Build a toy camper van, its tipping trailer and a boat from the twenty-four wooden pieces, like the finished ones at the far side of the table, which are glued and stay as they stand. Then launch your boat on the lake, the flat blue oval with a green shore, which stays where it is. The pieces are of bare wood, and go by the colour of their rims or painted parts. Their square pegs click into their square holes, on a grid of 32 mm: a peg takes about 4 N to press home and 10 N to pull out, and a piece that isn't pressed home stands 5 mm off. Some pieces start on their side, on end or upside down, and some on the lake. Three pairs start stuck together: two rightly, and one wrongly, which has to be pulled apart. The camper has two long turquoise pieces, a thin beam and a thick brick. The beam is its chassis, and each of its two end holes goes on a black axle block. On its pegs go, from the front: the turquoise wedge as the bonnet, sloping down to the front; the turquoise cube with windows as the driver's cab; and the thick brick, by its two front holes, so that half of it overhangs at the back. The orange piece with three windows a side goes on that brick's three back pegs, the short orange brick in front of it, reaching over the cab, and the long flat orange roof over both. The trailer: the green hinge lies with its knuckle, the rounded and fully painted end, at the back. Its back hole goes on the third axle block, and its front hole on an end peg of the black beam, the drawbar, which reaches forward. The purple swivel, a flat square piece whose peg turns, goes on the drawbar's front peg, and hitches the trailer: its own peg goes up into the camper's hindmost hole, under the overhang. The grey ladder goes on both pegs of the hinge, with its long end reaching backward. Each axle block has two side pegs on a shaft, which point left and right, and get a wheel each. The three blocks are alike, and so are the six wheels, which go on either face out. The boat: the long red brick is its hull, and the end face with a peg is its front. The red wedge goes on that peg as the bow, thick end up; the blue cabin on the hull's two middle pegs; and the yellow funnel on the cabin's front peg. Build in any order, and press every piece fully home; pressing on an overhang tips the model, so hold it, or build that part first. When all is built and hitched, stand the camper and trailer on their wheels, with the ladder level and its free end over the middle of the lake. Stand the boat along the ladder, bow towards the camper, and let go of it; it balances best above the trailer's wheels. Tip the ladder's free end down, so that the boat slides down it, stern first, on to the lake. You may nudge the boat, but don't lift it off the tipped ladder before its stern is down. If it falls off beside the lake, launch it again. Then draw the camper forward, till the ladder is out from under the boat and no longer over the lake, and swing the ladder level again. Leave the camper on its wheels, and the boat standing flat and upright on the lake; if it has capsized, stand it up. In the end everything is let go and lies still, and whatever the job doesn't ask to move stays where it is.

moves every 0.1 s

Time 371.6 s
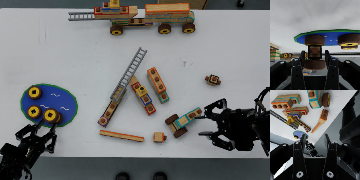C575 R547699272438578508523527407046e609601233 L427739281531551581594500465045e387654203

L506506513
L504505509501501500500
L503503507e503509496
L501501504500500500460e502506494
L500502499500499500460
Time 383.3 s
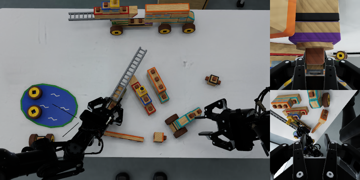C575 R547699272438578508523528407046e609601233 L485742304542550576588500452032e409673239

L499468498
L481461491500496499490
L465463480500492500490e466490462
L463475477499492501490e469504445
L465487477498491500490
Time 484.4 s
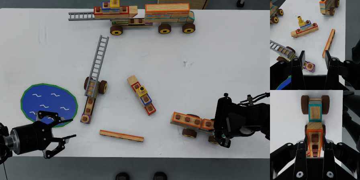C575 R564722275474596507476501403032e618621238 L454709272576558529478482596045e388626214

R503507499
R504506498e496497504
R505506498e496497504
R508506498499500497490
R508506497498501497490
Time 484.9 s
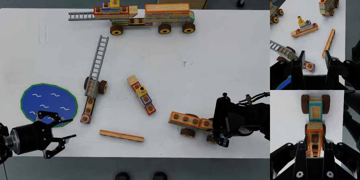C575 R562722276473596508476501403032e617621239 L454709272576558529478482596045e388626214

R508506497499501497490
R508506497
R508506497
R508506497
R508506497
R508506497
R508506497
R508506497
R508506497
R504502498499501499490
R499498499
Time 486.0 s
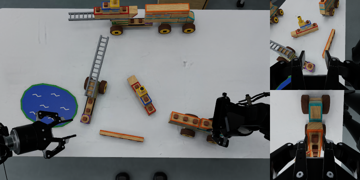C575 R563722276473596508475501403032e617621239 L454709272576558529478482596045e388626214

R500500499
R500502499
R501502498
R502502497
R501502497
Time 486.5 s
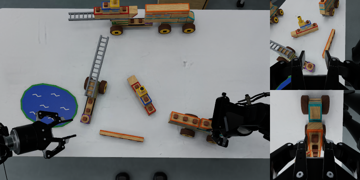C575 R562722276474596508475501403032e616621240 L454709272576558529478482596045e388626214

R500502497
R500502497
R500503498
R502503499
R504503499
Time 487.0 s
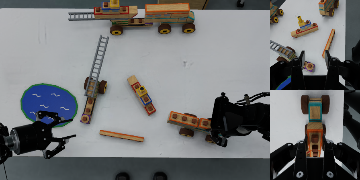C575 R562722276473596508475501403032e616621240 L454709272576558529478482596045e388626214

R506503498
R507503497
R505503497
R504503496e497496502
R503503497e497496502
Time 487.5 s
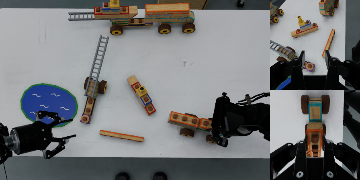C575 R562722276473596508475501403032e616620240 L454709272576558529478482596045e388626214

R503503497
R503503497
R504503497
R504503496
R504503496
R504503497
R504503497
R504503497
R504503497
R504503496
R504503496
R504503497
R502503498
R501502499
R503503498
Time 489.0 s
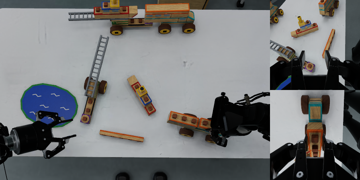C575 R561722276473596508475501403032e615620240 L454709272576558529478482596045e388626214

R504504497
R504504497
R504504497
R505504497
R505504497
R505504497
R505504497
R505504497
R505504497
R505504497
R505504497
R505504497
R505504497
R505504497
R502498499
R500492500500500500490
R501493500
R502497500
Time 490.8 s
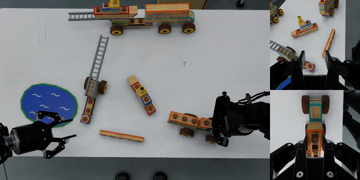C575 R562720276473596508475501403032e616619240 L454709272576558529478482596045e388626214

hold
hold
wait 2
R498500499
R496501499500500499490
R497502500
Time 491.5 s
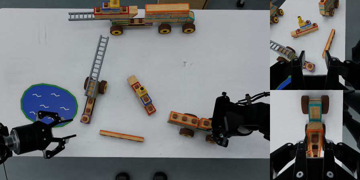C575 R562720276474596508475501403032e616619240 L454709272576558529478482596045e388626214

R498502500
R499503500
R499503500
R500503500
R500503500
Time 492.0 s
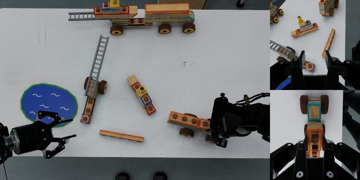C575 R561722275474596508475501403032e615619240 L454709272576558529478482596045e388626214

R501503500
R502502499
R503502500
R503502502
R502502502
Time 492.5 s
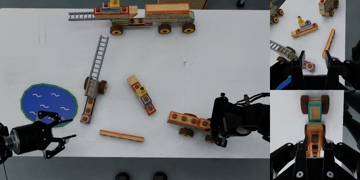C575 R561722276473596508475501403032e615620240 L454709272576558529478482596045e388626214

R500502502
R499503500
R500503498
R502503496
R504503495
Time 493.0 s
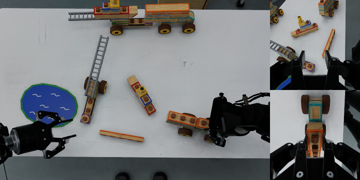C575 R560722276473596509476502403032e615620241 L454709272576558529478482596045e388626214

R505503496
R505503498498501498490
R504503498
R503503498
R503503498
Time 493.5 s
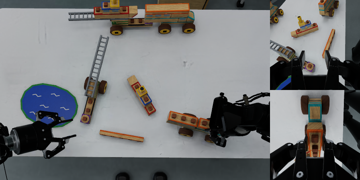C575 R561722276474596508475501403032e615620241 L454709272576558529478482596045e388626214

R503503498
R503503498
R503503498
R503503498
R503503498
R503503498
R503503498
R503503498
R503503498
R503503498
R502503498
R501502499
R502503498
R504504497
R504504497
R504504498
R504504498
R504504497
R504504497
R504504497
R504504498
R504504498
R504504497
R504504497
R504504497
R504504498
R504504498
R501501499
R498498501500500499490
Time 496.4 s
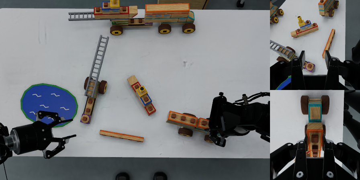C575 R561722276474596508475501403032e615620241 L454709272576558529478482596045e388626214

R498500500
R499502500
R500502499
R502502498
R501502497
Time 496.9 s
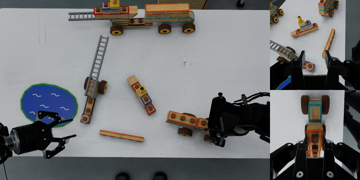C575 R560722276474596508475502403032e615620242 L454709272576558529478482596045e388626214

R500502497
R500502498
R500502499
R501502500
R502503500
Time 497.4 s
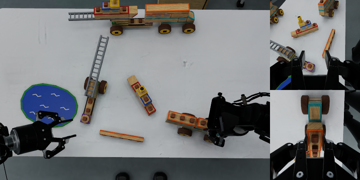C575 R560722276474596508475502403032e615620242 L454709272576558529478482596045e388626214

R503503499
R505503498499500499490
R504503498
R502503498
R502503498
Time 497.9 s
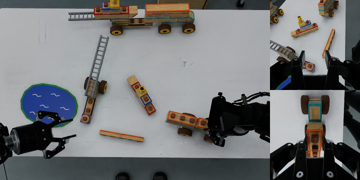C575 R560722276474596508475501403032e615620242 L454709272576558529478482596045e388626214

R502503498
R502503498
R503503498
R503503498
R502503498
R502503498
R503503498
R503503498
R502503498
R502503498
R503503498
R503503498
R502502498
R501502499
R502503498
R503504497
R503504497
R503504498
R503504498
R503504497
R503504497
R503504497
R503504497
R503504497
R503504497
R503504497
R503504497
R503504497
R503504497
R502498499
R500492500500500500490
R500493500
R502498500
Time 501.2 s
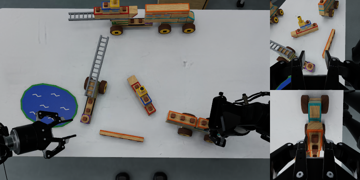C575 R560720276474596508476502403032e615619241 L454709272576558529478482596045e388626214

R502500500
hold
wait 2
R499501500
R498501501
R498502501
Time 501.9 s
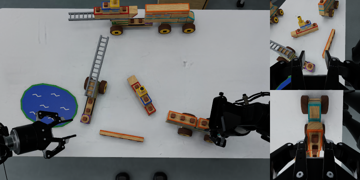C575 R560720276474596508476501403032e615619241 L454709272576558529478482596045e388626214

R499503501
R499503501
R499502501
R499502501
R499503501
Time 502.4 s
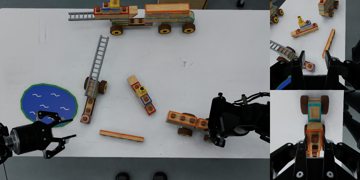C575 R560722276474596508476501403032e615619241 L454709272576558529478482596045e388626214

R501503500500501499490
R502502499
R502501500
R502502501
R501502502
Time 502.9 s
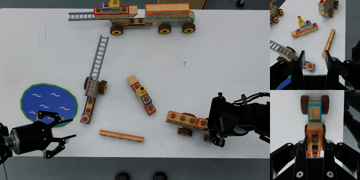C575 R560722276474596508475502403032e615620242 L454709272576558529478482596045e388626214

R500502502
R499502499
R498502497
R500502497
R501501496
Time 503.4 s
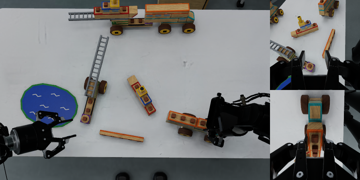C575 R560722276475596508475502403032e614620242 L454709272576558529478482596045e388626214

R501501498
R502501500
hold
hold
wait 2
R500503499
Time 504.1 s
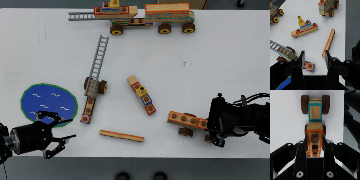C575 R560723276475596508475502403032e614620242 L454709272576558529478482596045e388626214

R500506499
R501507500500501499490
R501506498
R503506497499500498490
R502505498
